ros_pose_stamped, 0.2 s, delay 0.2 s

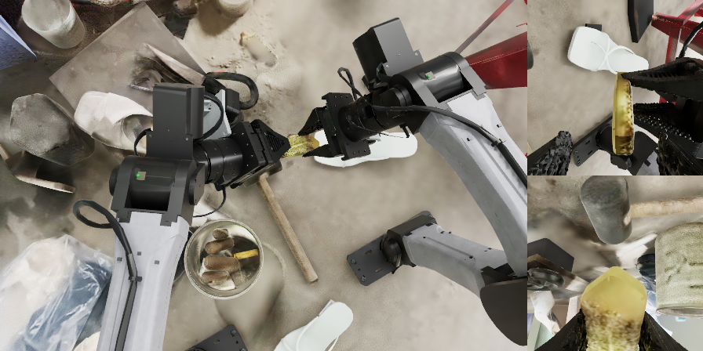R 249 -142 187, 19 63 -75, -97 22 -7, 33. L 258 -79 226, -10 -73 -67, -9 -67 74, 56. Camera 147 -1 782, 15 -9 -99, -49 -87 0
right_pose: {position: {x: 0.2491, y: -0.1418, z: 0.1872}, orientation: {x: -0.594, y: 0.722, z: 0.197, w: 0.295}}
right_gripper: {position: 0.0332}
left_pose: {position: {x: 0.2585, y: -0.0785, z: 0.2257}, orientation: {x: 0.912, y: -0.059, z: -0.028, w: 0.404}}
left_gripper: {position: 0.0562}

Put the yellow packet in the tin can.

right_pose: {position: {x: 0.2512, y: -0.1423, z: 0.1911}, orientation: {x: -0.596, y: 0.720, z: 0.192, w: 0.299}}
right_gripper: {position: 0.0000}
left_pose: {position: {x: 0.2568, y: -0.0930, z: 0.2113}, orientation: {x: 0.912, y: -0.056, z: -0.036, w: 0.405}}
